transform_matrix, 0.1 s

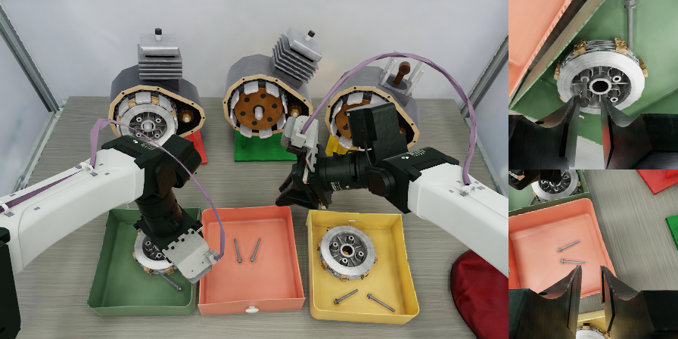R 359 -49 171, 18 86 -47, 98 -21 0, 18. L 314 168 73, -8 -7 -99, -70 72 0, 22. Camera 4 0 709, 60 1 -80, 2 -100 0
right matrix: 0.098 0.978 0.183 0.359 0.457 -0.207 0.865 -0.049 0.884 -0.001 -0.467 0.171; gripper: 0.018
left matrix: -0.710 -0.699 -0.083 0.314 -0.695 0.715 -0.074 0.168 0.111 0.005 -0.994 0.073; gripper: 0.022

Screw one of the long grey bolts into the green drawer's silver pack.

right matrix: 0.099 0.978 0.183 0.359 0.457 -0.208 0.865 -0.049 0.884 -0.002 -0.467 0.171
left matrix: -0.691 -0.718 -0.086 0.316 -0.713 0.696 -0.086 0.170 0.122 0.002 -0.993 0.103; gripper: 0.023
